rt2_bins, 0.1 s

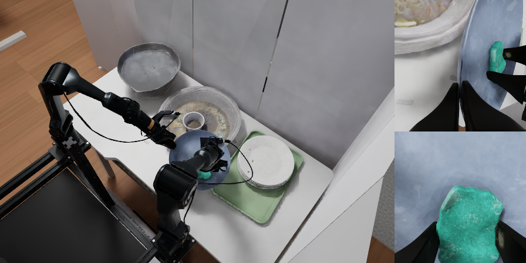R 257 -208 106, 9 25 -96, 69 -71 -12, 56. L 234 -72 154, 29 -56 -78, 11 -79 61, 4. Camera -173 -561 1198, 42 37 -83, 66 -75 0

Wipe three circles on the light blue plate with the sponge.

0 129 128 128 128 128 128 152 129 128 128 128 128 128 255
